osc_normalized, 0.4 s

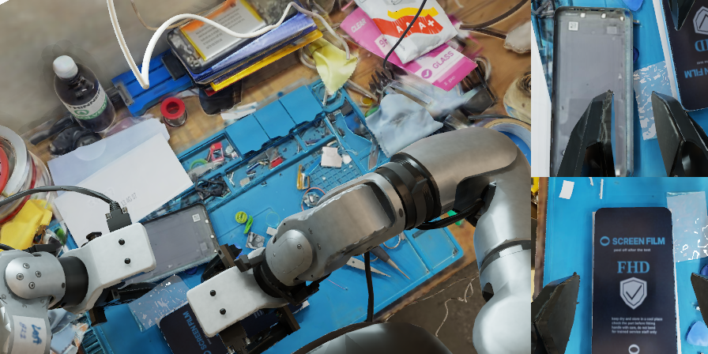R 169 36 49, -1 61 -80, 100 0 -1, 79. L 257 93 54, -10 -55 -83, -99 17 1, 26. Camera 104 23 697, 27 -16 -95, -51 -86 0

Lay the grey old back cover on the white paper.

[0.006, 0.006, 0.011, 0.001, -0.006, -0.007, -1.00, 0.005, 0.004, 0.003, 0.000, 0.000, 0.000, 0.37]
